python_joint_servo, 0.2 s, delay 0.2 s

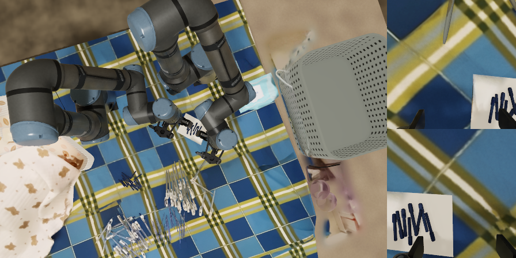R joints -8 -85 -146 -32 85 125, 201 69 38, 10 11 -99, -67 -72 -15, 88. L joints -73 -79 -141 -55 84 55, 326 181 56, -6 -12 -99, -61 -78 13, 88. Camera 333 95 1493, -5 2 -100, 29 96 0
right.servo_j([-0.134, -1.479, -2.541, -0.565, 1.487, 2.173])
right.gripper.move(0.088)
left.servo_j([-1.278, -1.383, -2.469, -0.954, 1.471, 0.955])
left.gripper.move(0.088)

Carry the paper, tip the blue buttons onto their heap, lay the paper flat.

left.servo_j([-1.313, -1.416, -2.504, -0.921, 1.489, 0.972])
